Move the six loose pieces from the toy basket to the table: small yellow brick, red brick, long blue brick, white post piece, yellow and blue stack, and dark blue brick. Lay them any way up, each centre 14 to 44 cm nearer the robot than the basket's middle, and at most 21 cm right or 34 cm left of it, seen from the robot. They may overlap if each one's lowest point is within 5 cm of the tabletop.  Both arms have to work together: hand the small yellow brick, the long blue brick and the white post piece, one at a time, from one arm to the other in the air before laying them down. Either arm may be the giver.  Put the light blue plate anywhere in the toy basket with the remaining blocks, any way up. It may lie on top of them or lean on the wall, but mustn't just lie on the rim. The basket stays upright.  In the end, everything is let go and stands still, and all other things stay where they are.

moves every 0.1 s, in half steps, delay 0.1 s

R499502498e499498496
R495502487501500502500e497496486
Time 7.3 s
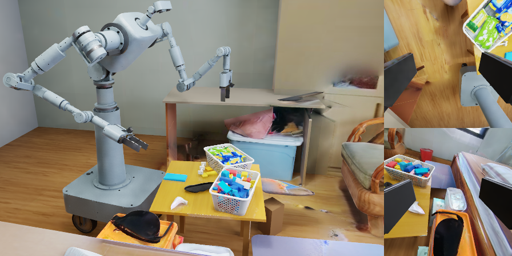C520 R442661620586539467478470407088e296593662 L556651799500600499461499408088e498629828

R488506481501500504500e493490471 L499500496
R483510472502498506500e491486459
R478512466503498507500e489478442
R473514459504498509500e489472432
R473514452504496511500e490466418
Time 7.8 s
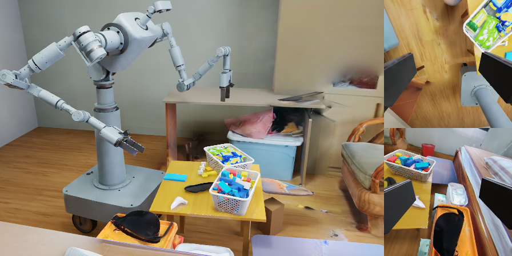C520 R437664616584545470480474406088e294588652 L556651799500600499461499408088e498629828

R473512446505496513500e495458408
R473510440505498513500e499452397
R475506435506498515500e509444389
R480502431504498516500e519436381
R487498428506500515500e530430377
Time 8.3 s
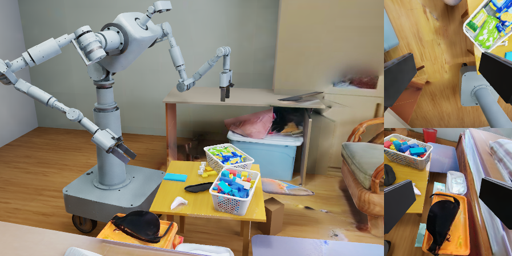C520 R430668604578557475485479403088e294577628 L556651799500600499461499408088e498629828

R498492428504498516500e544426376
R507486429504500516500e558424377
R517482432503502514500e574420380
R531478437502502512500e590420382
R545476444502500512500e605420389
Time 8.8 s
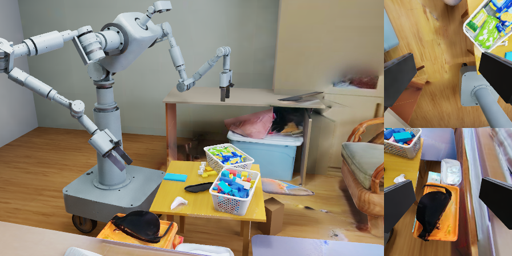C520 R429667585567571478486484402088e310555593 L556651799500600499461499408088e498629828

R557474454502500510500e620424400
R569474467502502510500e636428409
R581474482501502508500e650434421
R584482502502502506500e659442435
R601474511501500502500e664446452
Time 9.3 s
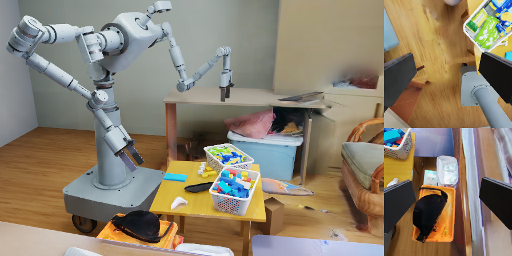C520 R444662576558579479483486402088e345535569 L556651799500600499461499408088e498629828

R604482531503498501500e670458469
R600488549504498500500e670466484
R600492566506498500500e670474501
R597496579506500498500e664484514
R591500592507500497500e658492527
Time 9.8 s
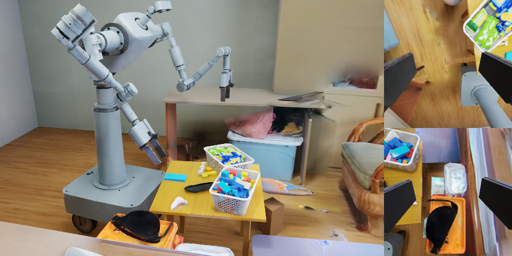C520 R468660588556581481481490402088e389526563 L556651799500600499461499408088e498629828

R581504606511498496500e650498539
R572504609511498496500e636502548
R563506615512496498500e628506556
R555508616512496498500e617510560
R543508612511498496500e603516561
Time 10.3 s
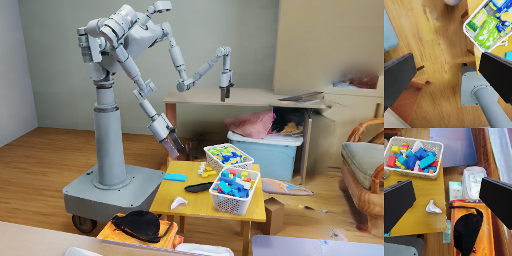C520 R485662615556582489480500402088e427526575 L556651799500600499461499408088e498629828

R535506609511498496500e589516560
R526506601512498498500e576516559
R521504593510498498500e563514553
R517502577508498499500e550512545
R512502564508498499500e538510537
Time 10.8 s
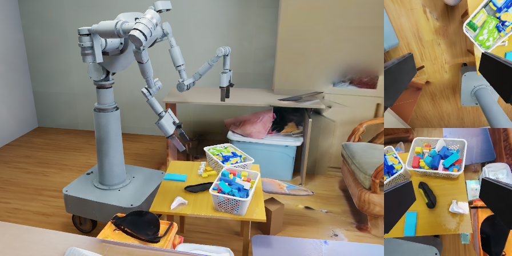C520 R491665640557582496480509402088e448530590 L556651799500600499461499408088e498629828

R509500546506500498500e526508529
R508496527e515504516
R509494512e504500505
R508494505
R508496503
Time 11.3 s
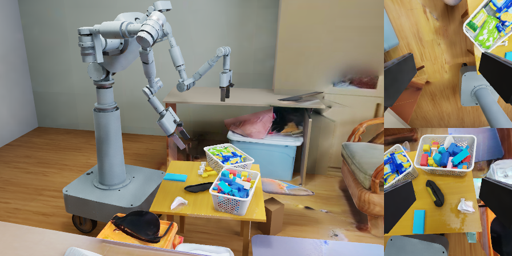C520 R491666647557582499480512403088e454532595 L556651799500600499461499408088e498629828

R508496503
R508494503
R508494503
R505496502
R503498501
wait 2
R526512505501508504463
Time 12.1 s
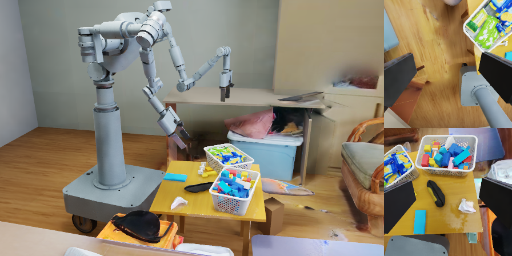C520 R491666648558582499481512403088e454532596 L556651799500600499461499408088e498629828

R549524511500518506463
R578536519500526511479
R597546525499532515495
R607546527499536515500
R609548527499536515500
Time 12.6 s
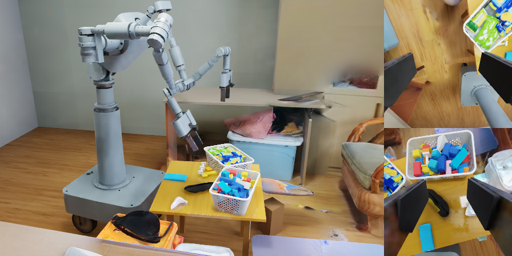C520 R510674651547587486457509410052e464537610 L556651799500600499461499408088e498629828

R605552528499536515500
R606554530499538515500
R589560519500530511500
R571572511501522508500
R542574499500512506500
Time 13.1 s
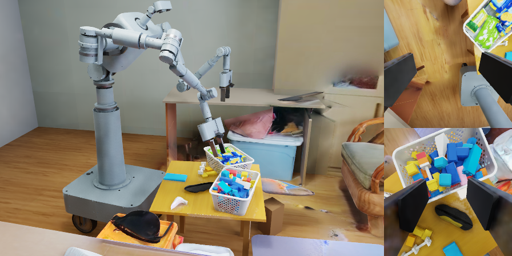C520 R538689657530592473431501428052e472555630 L556651799500600499461499408088e498629828

R522570491
R511554489e486562508
R507540491e486550503
R503520497
R499508498
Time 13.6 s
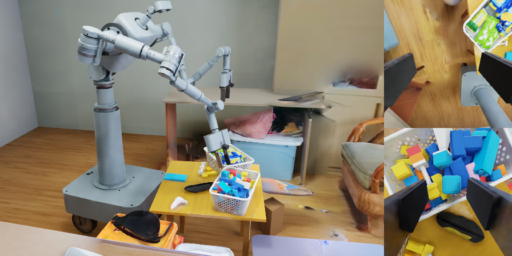C520 R543703656527592473429500430052e470573636 L556651799500600499461499408088e498629828

hold
hold
R501516497500502500500
R500532496
R500536494501502502500
R503534492
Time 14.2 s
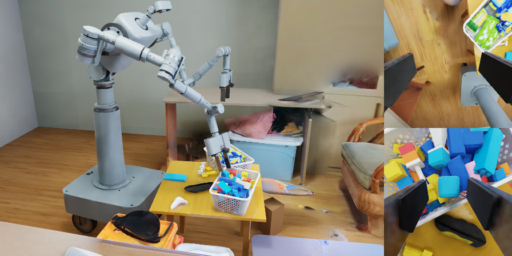C520 R543707654527592472428500431052e469577638 L556651799500600499461499408088e498629828

R505528492
R503526492
R502514495498502501472
R500504500498502501472
R501502502500500500489e493510494
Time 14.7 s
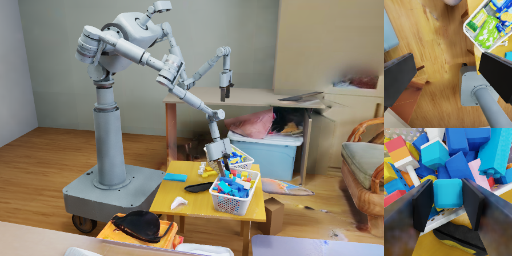C520 R544713653526592472427499432034e467583641 L556651799500600499461499408088e498629828

R500500500500500500493e494510490
R497502499502500499493
R500500500500500500493
R500500500
hold
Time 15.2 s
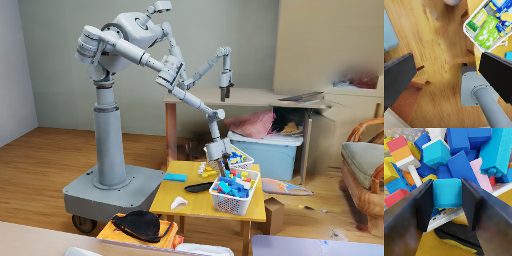C520 R545713653526592472427500432032e467584641 L556651799500600499461499408088e498629828

hold
hold
hold
hold
hold
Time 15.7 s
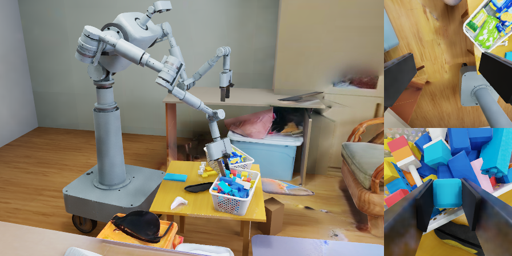C520 R545713653526592472427500432032e467583640 L556651799500600499461499408088e498629828

R502476495
R506452489
R508430488
R502418495
R463434476499486498490
R425452450499476496490
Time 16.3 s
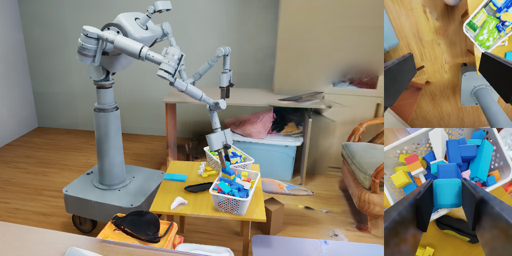C520 R544699652527592473428500430032e468572630 L556651799500600499461499408088e498629828

R403466430499472498490e462430373
R396472431499468498490e450436380
R391486428499470498490
R392498430497470499490
R409544443497476499490
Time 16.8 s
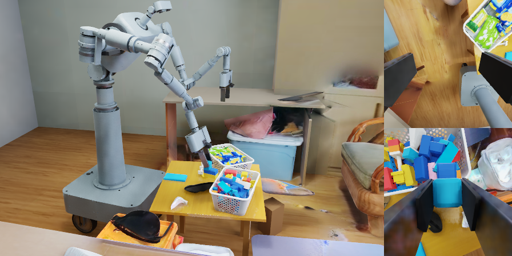C520 R517692636536591481451501413032e459557602 L556651799500600499461499408088e498629828

R430584456500482500490
R453596473500488500490
R475592484
R487584494
R491578499501498502490
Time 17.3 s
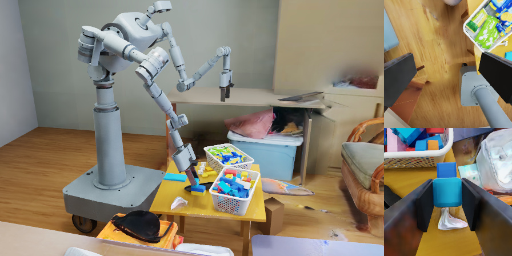C520 R503713627538591485462500407032e451567596 L556651799500600499461499408088e498629828

R494572502
R496568501
R497546499
R496528501
R500516500
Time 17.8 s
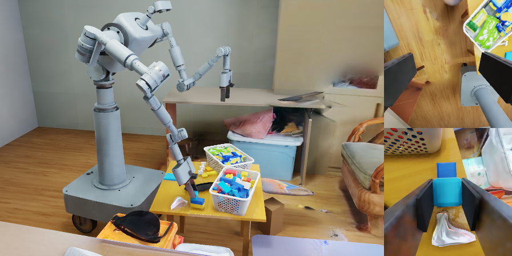C520 R503729627538591485463501407032e450580601 L556651799500600499461499408088e498629828

R500510500
R500504500500500500521
R501500502500500500521
R501500502500500500510
hold
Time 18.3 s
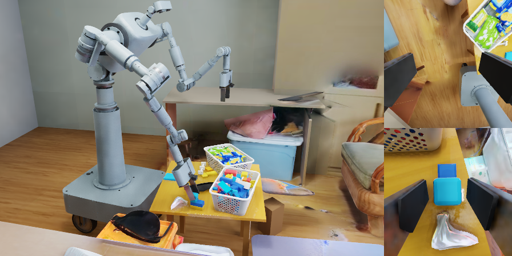C520 R503730627538591485463501407052e450581601 L556651799500600499461499408088e498629828

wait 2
R496470501
R493438503
R508424521499500498500
R524418536498498494500
R554438569496496491500
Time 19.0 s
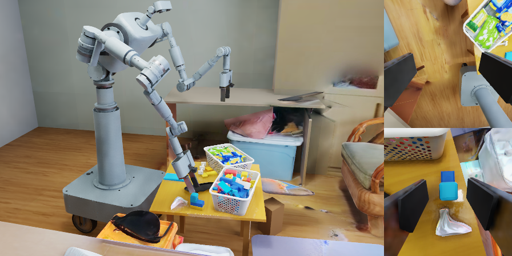C520 R503718629539591484463500407052e452574600 L556651799500600499461499408088e498629828

R582458595495496487500
R586466606497496486500
R585468604498496488500
R585468604495496487500
R586466606495496487500
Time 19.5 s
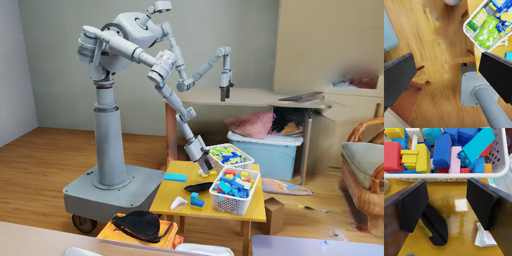C520 R524706653550585482466500406052e462574615 L556651799500600499461499408088e498629828

R586478600496496489500
R586488591496496489500
R569524551497498493500
R554554513
R536552495
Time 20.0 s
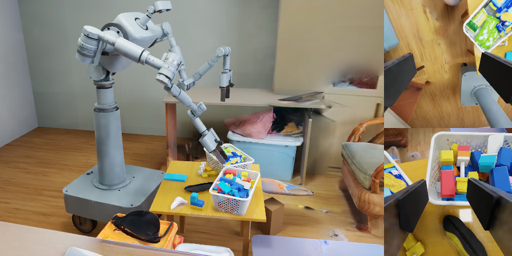C520 R547706674558579481469500405052e467581636 L556651799500600499461499408088e498629828

R522542491e481546518
R509522496e487528505
R498508501
hold
hold
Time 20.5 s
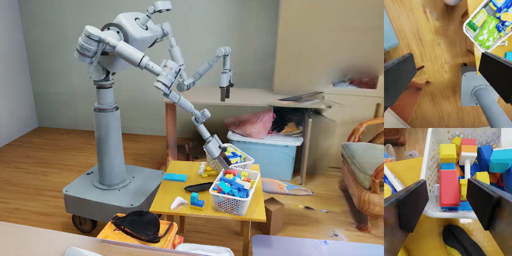C520 R551713673558579481469500405052e465589641 L556651799500600499461499408088e498629828

R505504496
R510506494
R512506493
R512508491
R512510491e489518498
R512510493e489520498
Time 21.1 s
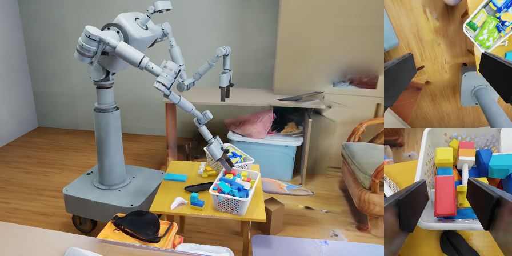C520 R554714671558579480469499405052e464590642 L556651799500600499461499408088e498629828

R509514495
R506514498
R502508499
hold
hold
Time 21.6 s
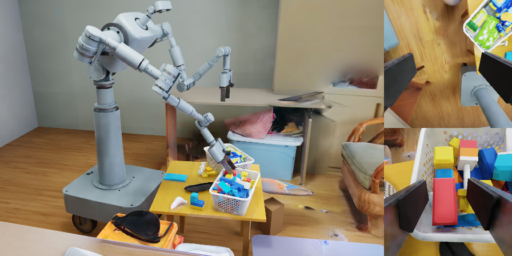C520 R556717670558579480468499405052e462594644 L556651799500600499461499408088e498629828

hold
R501504502
R500506500
R498506501
R500504500
R500504500
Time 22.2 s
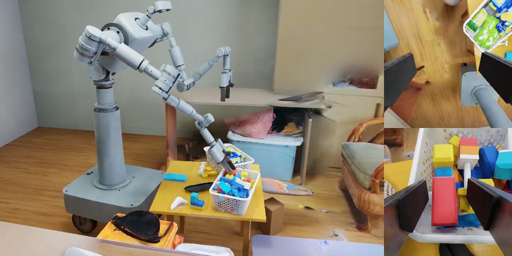C520 R556718670558579480468499405052e462594645 L556651799500600499461499408088e498629828

R500504500e491514493
R500500500
R500500500
hold
hold
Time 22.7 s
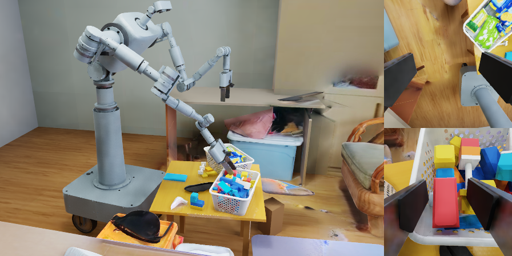C520 R556718670558579480469499405052e461596645 L556651799500600499461499408088e498629828

R501498502
R502498506
R501500504500498500472
R501500502500498500472
R500500500500500500488
R500500500500500500493
R501498502500500500493
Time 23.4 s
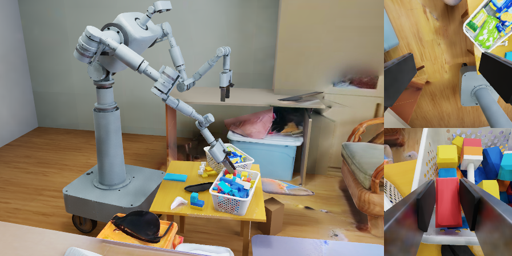C520 R557718671558579481469500405031e461596644 L556651799500600499461499408088e498629828

R500498500500500500494
R499476498500500500504
R500450494500500500490
R482440486
R466438472499500498504
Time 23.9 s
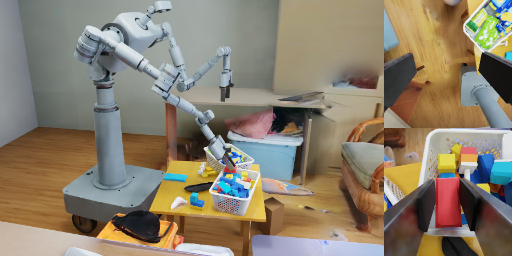C520 R555711671558579481469500405031e462592638 L556651799500600499461499408088e498629828

R433460455
R406484433
R394494425
R392496426
R403524432
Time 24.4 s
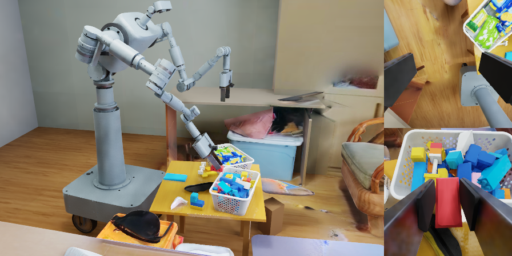C520 R533704656558579481469500405031e457584615 L556651799500600499461499408088e498629828

R412554438501500502500
R432582456
R452600469
R469596482
R482586492
